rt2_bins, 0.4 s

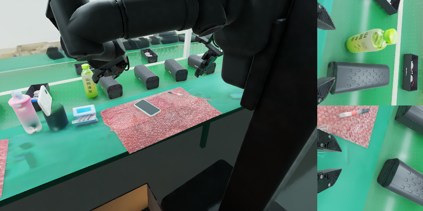R 348 -155 108, 41 10 -91, 25 -97 0, 34. L 485 378 152, 72 11 -69, 12 -99 -4, 89. Camera -377 595 552, 70 -45 -55, -54 -84 0

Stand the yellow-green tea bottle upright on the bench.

0 125 91 138 128 124 114 174 153 139 129 126 108 148 16
